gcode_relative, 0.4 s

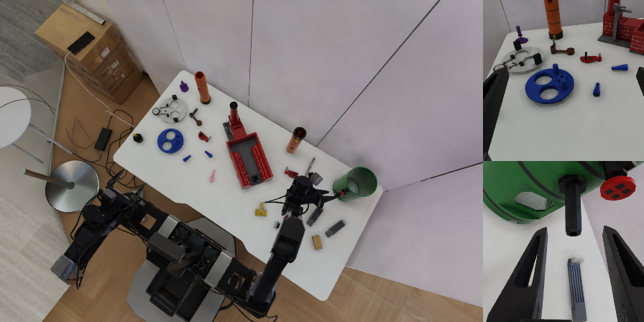R 506 -381 138, 60 -72 -36, -34 -63 70, 41. L 120 324 235, 100 -3 -4, -3 -99 -10, 98. Camera 165 -159 1323, 22 14 -97, 53 -85 0

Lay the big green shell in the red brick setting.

T1 G91 G1 X0.5 Y-1.3 Z0.6 A0.0 B0.0 C0.0 S40.2
